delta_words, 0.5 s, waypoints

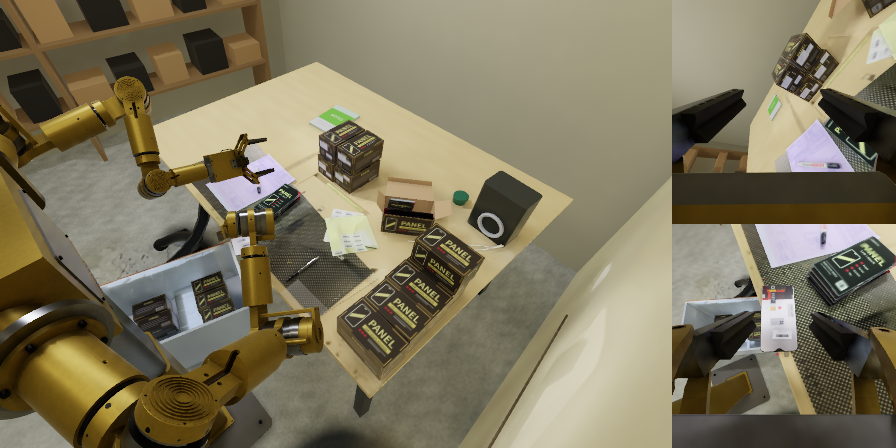R -316 906 735, -21 79 58, 94 0 34, 69. L -222 741 940, 67 30 68, 19 82 -54, 90. Camera 983, 0 76 65, 100 0 0

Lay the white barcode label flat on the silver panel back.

done
